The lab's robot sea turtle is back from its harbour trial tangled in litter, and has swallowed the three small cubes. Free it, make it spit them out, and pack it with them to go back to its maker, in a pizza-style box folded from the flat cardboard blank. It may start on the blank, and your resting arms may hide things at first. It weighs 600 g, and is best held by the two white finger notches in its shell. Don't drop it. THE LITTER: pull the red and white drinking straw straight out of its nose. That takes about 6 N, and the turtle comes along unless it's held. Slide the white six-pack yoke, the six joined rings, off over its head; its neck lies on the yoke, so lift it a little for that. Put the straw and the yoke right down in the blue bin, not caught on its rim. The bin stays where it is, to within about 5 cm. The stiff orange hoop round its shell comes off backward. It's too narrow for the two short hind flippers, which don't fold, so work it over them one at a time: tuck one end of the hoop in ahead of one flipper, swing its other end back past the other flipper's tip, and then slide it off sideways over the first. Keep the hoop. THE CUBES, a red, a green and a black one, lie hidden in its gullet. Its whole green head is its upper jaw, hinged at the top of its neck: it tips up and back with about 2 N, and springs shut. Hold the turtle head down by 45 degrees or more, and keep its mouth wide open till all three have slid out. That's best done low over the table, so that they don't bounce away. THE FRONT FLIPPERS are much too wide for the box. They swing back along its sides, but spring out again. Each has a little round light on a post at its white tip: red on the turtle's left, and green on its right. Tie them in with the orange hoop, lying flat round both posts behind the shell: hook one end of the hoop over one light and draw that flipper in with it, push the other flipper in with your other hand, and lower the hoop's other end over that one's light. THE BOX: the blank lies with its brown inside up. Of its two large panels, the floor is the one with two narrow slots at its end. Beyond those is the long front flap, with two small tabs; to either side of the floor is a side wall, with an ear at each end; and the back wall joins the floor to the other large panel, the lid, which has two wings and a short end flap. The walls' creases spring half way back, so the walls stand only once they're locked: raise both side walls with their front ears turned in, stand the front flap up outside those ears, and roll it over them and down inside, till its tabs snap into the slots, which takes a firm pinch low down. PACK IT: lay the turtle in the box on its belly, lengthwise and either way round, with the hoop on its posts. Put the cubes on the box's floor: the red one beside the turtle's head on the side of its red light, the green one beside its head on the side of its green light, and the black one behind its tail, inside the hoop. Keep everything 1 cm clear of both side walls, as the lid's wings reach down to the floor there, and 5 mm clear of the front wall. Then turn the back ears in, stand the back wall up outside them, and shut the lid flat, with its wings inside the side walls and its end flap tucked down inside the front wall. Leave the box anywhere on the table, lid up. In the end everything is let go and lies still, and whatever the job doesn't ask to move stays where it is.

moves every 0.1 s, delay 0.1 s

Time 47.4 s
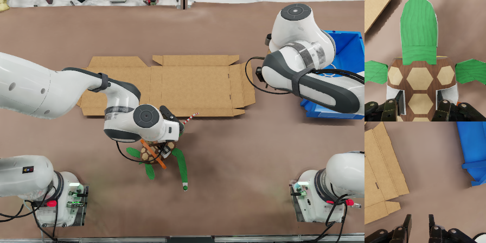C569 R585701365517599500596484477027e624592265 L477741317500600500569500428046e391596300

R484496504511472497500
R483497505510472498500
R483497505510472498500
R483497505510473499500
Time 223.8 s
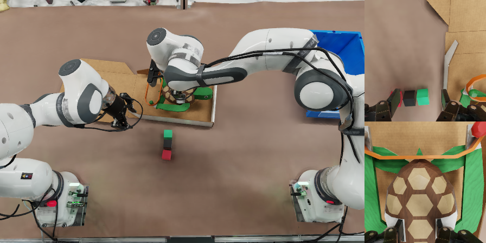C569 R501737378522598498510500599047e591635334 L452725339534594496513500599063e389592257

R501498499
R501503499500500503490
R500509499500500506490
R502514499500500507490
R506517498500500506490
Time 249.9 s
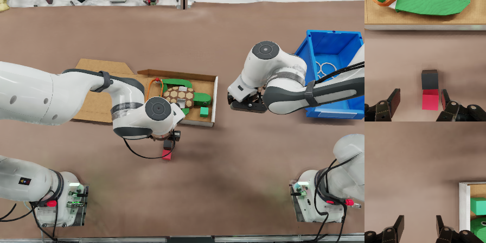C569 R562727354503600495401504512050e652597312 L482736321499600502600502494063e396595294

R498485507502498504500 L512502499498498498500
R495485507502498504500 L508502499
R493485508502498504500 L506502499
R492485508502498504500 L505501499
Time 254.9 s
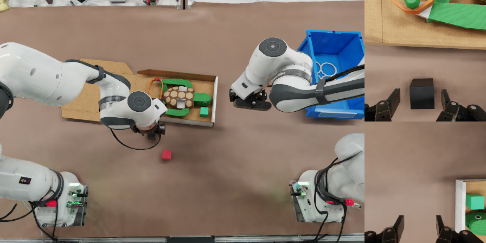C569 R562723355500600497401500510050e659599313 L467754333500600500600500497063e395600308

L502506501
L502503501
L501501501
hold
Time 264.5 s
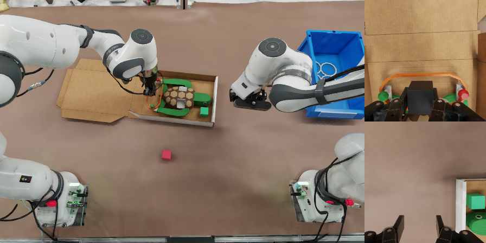C569 R562723355500600497401500510050e658599313 L466744382500600501511499599035e392607321

L500515498
L500514499
L500514499
L500513499
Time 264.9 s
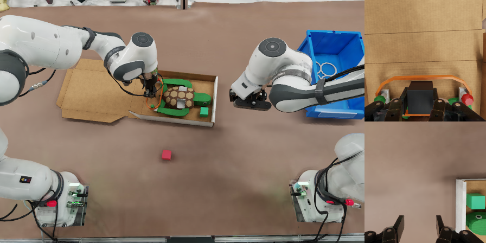C569 R562723355500600497401500510050e658599313 L466747382500600500511499599035e393608323

L501513499
L501510499
L501509499
L501509500
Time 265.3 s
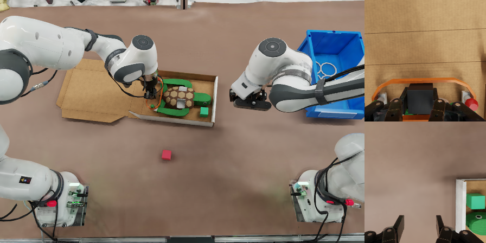C569 R562723355500600497401500510050e658599313 L466750382500600500511500599035e393610324

L501508500
L501509500
L501510500
L501509500
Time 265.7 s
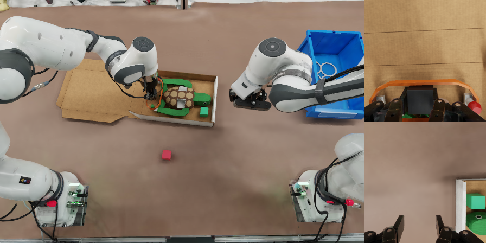C569 R562723355500600497401500510050e658599313 L466752382500600500511500599035e394611325

L501507500
L502505500
L502503501
L502502501
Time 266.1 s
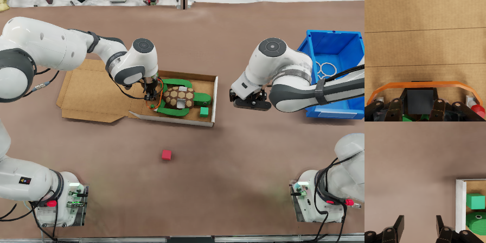C569 R562723355500600497401500510050e658599313 L466754381500600500511500599035e394611326

L501502501
hold
L501502500
L501502500
L501502500
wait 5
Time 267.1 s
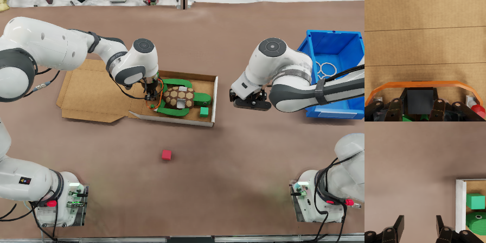C569 R562723355500600497401500510050e658599313 L466754382500600500511500599035e394612327

hold
hold
L500499500500500500514
L500499500500500500514
L500499500500500500514
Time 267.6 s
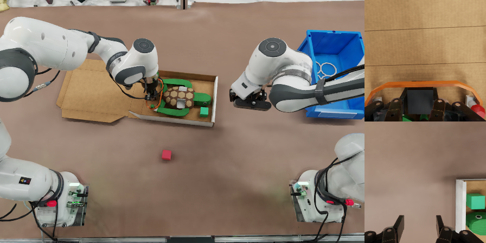C569 R562723355500600497401500510050e658599313 L466754382500600500511500599038e394612327

L499500500500500500510
L499500499
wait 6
L499490499
L499481499
L499472499
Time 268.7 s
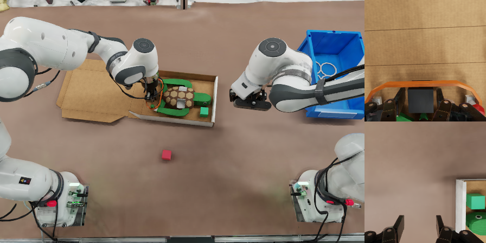C569 R562723355500600497401500510050e658599313 L466754382501600500511499599048e394611326

L499464498
R493501496500508500500 L497454496
R486502492500516500500 L495447495
R482503491500521499500 L489443495
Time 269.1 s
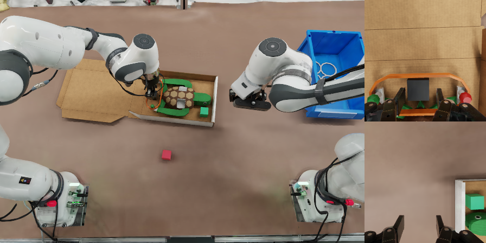C569 R561723354498600495401499515050e658599313 L468745383501600502510498599048e393608322

R481505491502523498500 L484442495
R484506495503521496500 L481447494
R486506497504521495500 L469461494
R486506498504522495500 L458474494497502500500
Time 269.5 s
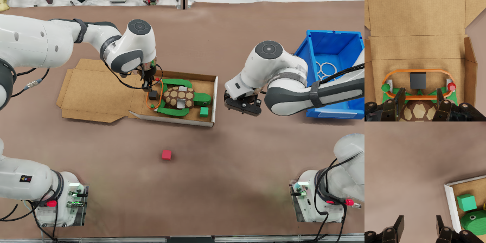C569 R555723350496600493405498532050e654598313 L465732385500600503509497600048e391602315

R487506500504521495500 L453484493497502500500
R486505500504521496500 L448488492497501500500
R485504501504521496500 L448489493
R485503502504521496500 L451488493
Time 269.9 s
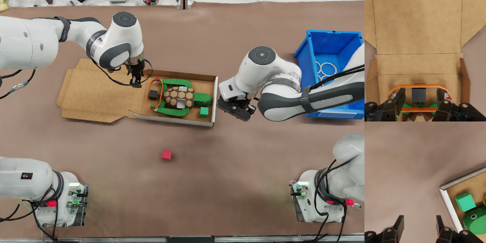C569 R551725346496600493413499550050e648596310 L453728386499600502509498600048e387598309

R485503501504521495500 L451487494
R484503501505522495500 L450487495
R484503502505520495500 L453487495
R484503502505521496500 L452487496
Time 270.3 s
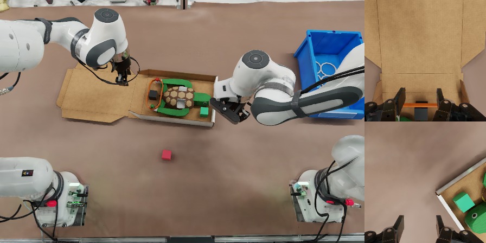C569 R547726343495600493425501566050e641594308 L439726387498600501509500600048e385596303

R484503502505521496500e464494478 L452487496
R485502503505520496500 L455488496
R484502502505521496500 L454488496500502498500
R483501501505521496500 L453488496500502498500
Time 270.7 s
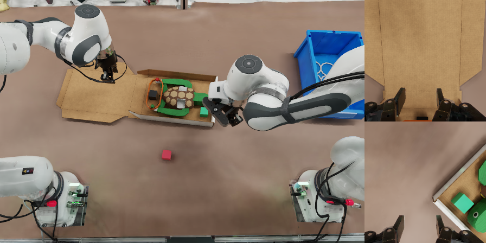C569 R542727341495600494438502579050e634593304 L425724388498600501509500600048e383593297

R484501502505520496500 L455489496500502498500
R483501502506521495500 L455489496500502497500
R483500503506521495500 L454489496500502497500
R484499505508520495500e483502497 L457489496500502497500
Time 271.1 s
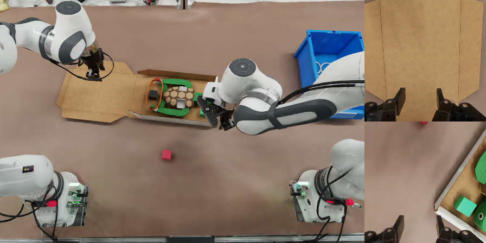C569 R537728337494599491455505589050e626593298 L411722390498600501509500600048e381592293

R486501506509519493500e494505515 L456489496
R488504503507520493500e505507536 L456488496
R486503499504523496500e514508551 L459489496
R478499497503529498500e518509561 L472490494
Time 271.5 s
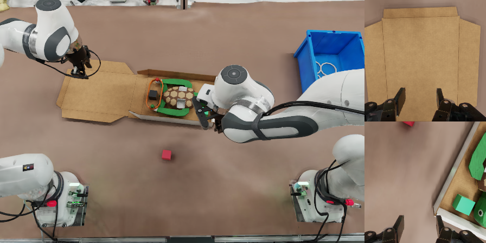C569 R534730336498600496469503595050e617593288 L395720392498600501510499600048e380592291

R471497495503533498500e518510565 L487493492499501497500
R467497493504536498500e516512567 L498494491499502497500
R465499490504538498500e513514569 L502495490499502497500
R465503490503536497500e509516571 L503495490499502497500
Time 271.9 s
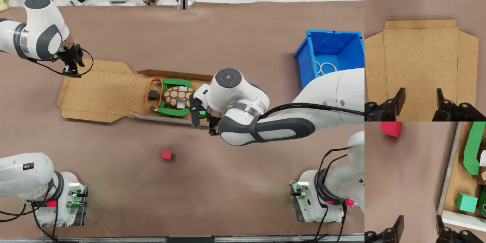C569 R528729332496600497498503600050e615593289 L391719392498600501509499600048e379591290

R469507493503531497500e506518574 L502495490499502497500
R471508496503529496500e506519577 L502495490499502497500
R472508496503529496500e506520579 L502495490499502497500
R471507494502528497500e507521581 L502495490499502497500
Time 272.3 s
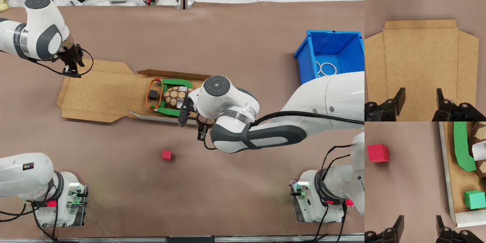C569 R521730329496600498526503596050e611595289 L391719392498600501509499600048e379591290

R471506491502528497500e508521583 L502495490499502497500
R471505490502528497500e508522585 L501495491
R470505489501529497500e508523587 L499495493
R470505488501529497505e508523589 L499497496
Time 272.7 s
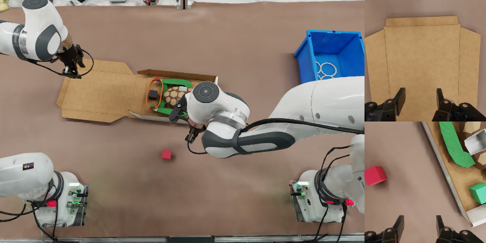C569 R514731326496600499552503585050e606597288 L392719390500600501510499599048e380591288

R471505488500529497505e507524590 L500499498
R471505487500529497506e507525592
R470505486500529497500e506526593 L501502501
R470505486500529497500e506526594 L501501501
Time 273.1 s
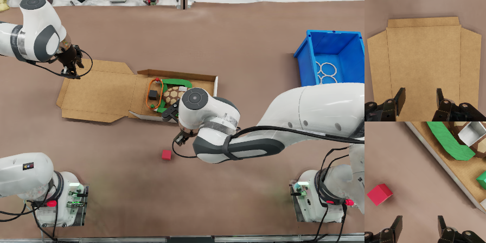C569 R507733322497600500574502567055e601599287 L392718389500600501511499599048e380591286

R470505485500529497500e505527595 L501501501
R470505485499529497500e504527596 L501501501
R470505485499529498500e504528597 L501501501
R469505486500529498500e503528597 L501501501
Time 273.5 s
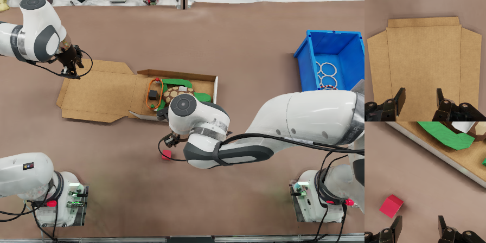C569 R500734318498600500590502544056e596602286 L392718389500600501511499599048e380591286

R470505486500530497500e503528597 L501501502
R471505486500528497500e503528598 L501501502
R473504487500525497500e504527598 L501501502
R476504489500521498500e506526599 L501501502
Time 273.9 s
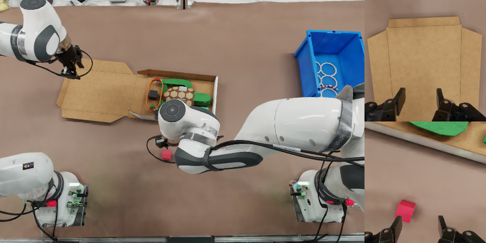C569 R493735314498600500599502517056e591605285 L392718389500600501511499599048e380591286

R483502492500515498500e511522600 L501501502
R486501493500512498505e513521601 L501501502
R487500494500512498505e514520601 L501501502
R487500493500512498505e513520600 L501501502
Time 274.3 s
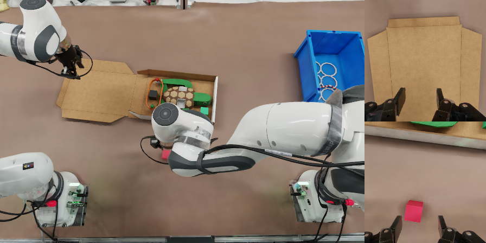C569 R489736312498600500600502503058e588607284 L392718389500600501511499599048e380591286

R486500492500512498500e512520600 L501501502
R486501491500512498500e511521600 L501501502
R487501492500511498500e512520600 L501501502
R489501494500508498500e513519600 L501501502
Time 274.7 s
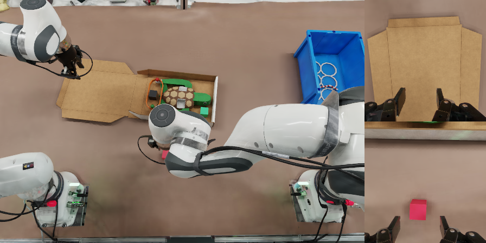C569 R487736311498600500600502493061e587608283 L392718389500600501511499599048e380591286

R492500496500505498500e515518601 L501501502
R493500497500504498500e516517601 L501501502
R494499497500503498500e517516601
R495499497500503498500e517516601
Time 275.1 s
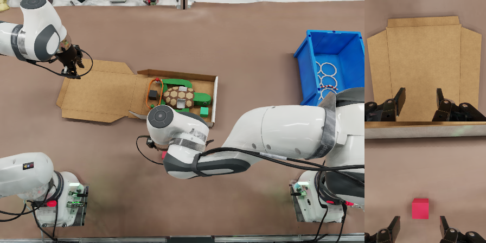C569 R486737310498600500599502489061e586609283 L392718390501600500511499599048e380591287

R495499497500503498500e517516601
R495499497500503498500e517516601
R495499497501503498500e517516601
R495499497501502498500e517516601
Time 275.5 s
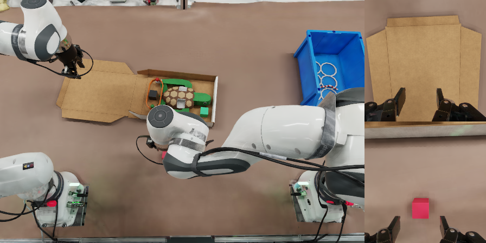C569 R486737310498600499599502489061e586609283 L392718390501600500511500599048e380591288

R495499498e518516602
R496500498e518515602
R497500499e518515602
R497500499e519515602
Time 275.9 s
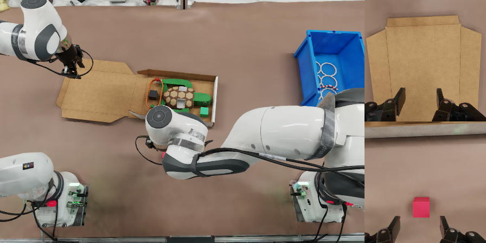C569 R485737310499600499599501488061e585609283 L392718390501600500511500599048e380591288

R497500500e519515602
R498500501e520514603
R499500502e521513603
R501500502e522512603
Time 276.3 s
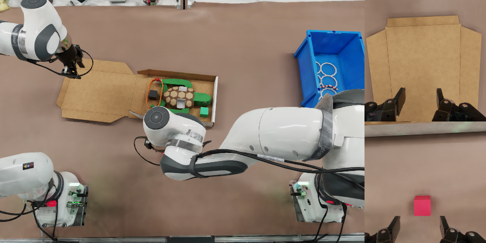C569 R485737309499600499599500487061e585610283 L392718390501600500511500599048e380591288

R501499502e523511603
R502499502e523511603
R502499502e523511603
R502499503e523511603
R502508502
R502518502
R502527502
R501532502e484515485
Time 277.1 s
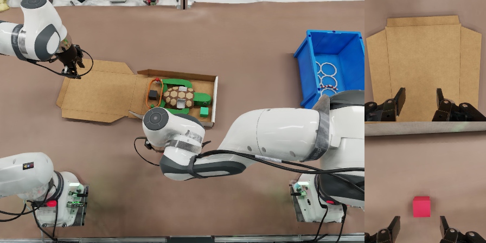C569 R485740309501600500599499487061e583612282 L392718390501600500511500599048e380591288

R499524502e486513481
R497522501
R496518501
R496514502
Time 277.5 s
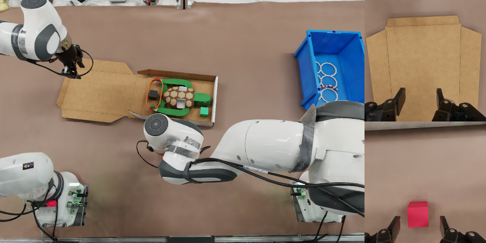C569 R486747309502600501599498486061e579615278 L392718390501600500511500599048e380591288

R497512504e492510484
R497511505e492510481
R497510505
R497507503
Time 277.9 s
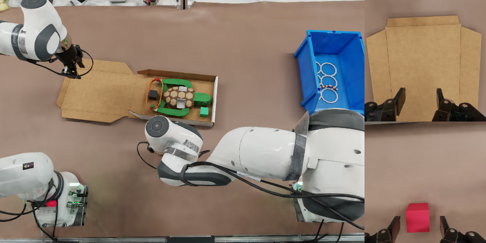C569 R486751308502600500599498485061e577618275 L392718390501600500511500599048e380591288

R497508503
R498507505e494509487
R498508507e494509485
R498508507
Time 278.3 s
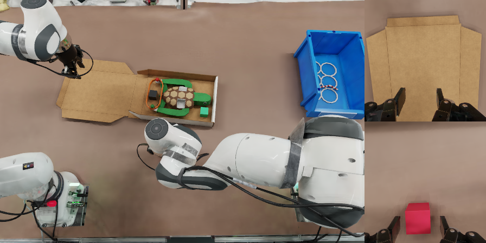C569 R485754308502600500599498486061e576620272 L392718390501600500511500599048e380591288

R499506505
R499503505
R499500506
R499499506
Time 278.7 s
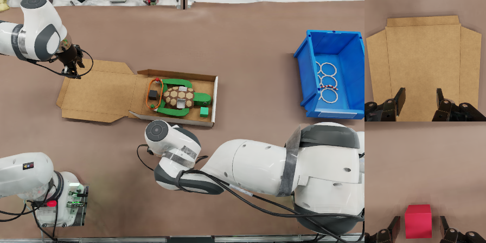C569 R485756308502600501599498486061e574622269 L392718390501600500511500599048e380591287

R500499506
R500499505
R501499505
R501499505
R501499505
R501499505
R501499505
R501500505
